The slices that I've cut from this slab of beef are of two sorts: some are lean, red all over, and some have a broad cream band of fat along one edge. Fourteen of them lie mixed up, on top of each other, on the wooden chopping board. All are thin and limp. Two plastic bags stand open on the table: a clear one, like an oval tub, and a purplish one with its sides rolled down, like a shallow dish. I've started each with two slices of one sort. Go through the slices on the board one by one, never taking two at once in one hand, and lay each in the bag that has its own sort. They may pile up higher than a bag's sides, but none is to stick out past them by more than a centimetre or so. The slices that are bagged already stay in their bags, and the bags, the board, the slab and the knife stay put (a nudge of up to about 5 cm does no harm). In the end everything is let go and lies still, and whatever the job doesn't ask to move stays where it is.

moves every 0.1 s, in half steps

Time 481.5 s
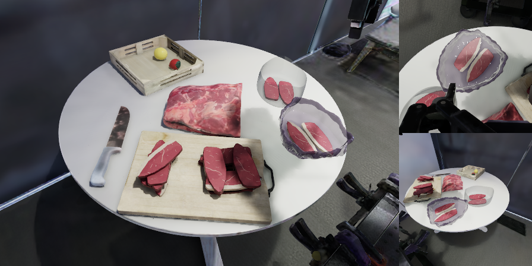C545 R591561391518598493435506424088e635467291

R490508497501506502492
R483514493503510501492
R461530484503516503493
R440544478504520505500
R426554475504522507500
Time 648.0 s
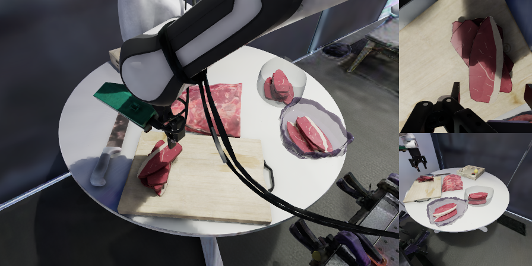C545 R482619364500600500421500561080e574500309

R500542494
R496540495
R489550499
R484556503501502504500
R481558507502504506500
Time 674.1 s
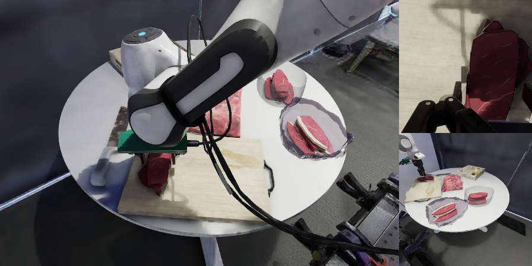C545 R479638361500600500400500496071e569509313

R504498499500500500460
R504498499500500500461
R504498499500500500471
R504498499500500500471
R504498499500500500471
R504498499
R504498499
hold
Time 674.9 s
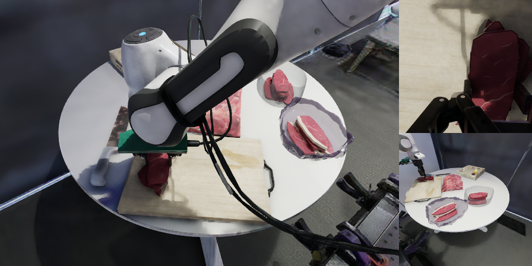C545 R480638361501600499400501496056e569509313

hold
hold
hold
hold
hold
R498488501
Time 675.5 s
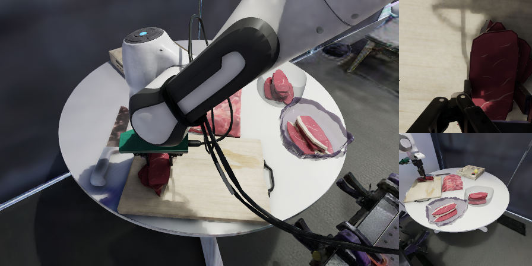C545 R480638361501600499400501496056e570508313

R498476501
R501434504
R504396505
R523370517
R537360527
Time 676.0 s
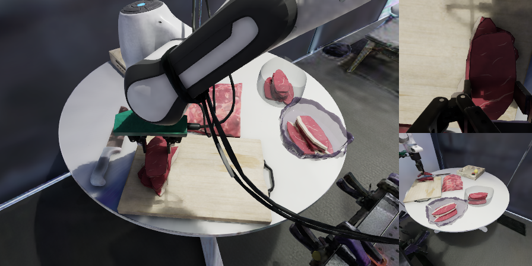C545 R479624362499600500400499497056e574502312

R566380549
R584404566
R592442572499500496490
R590470571
R581488563
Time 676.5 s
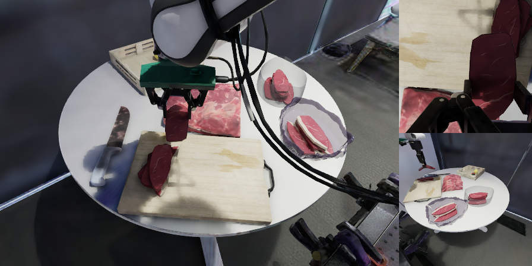C545 R493608376499600499400499499056e584491313

R575498557499500496490
R569498559
R564498558
R564496563500500500490
R565496564
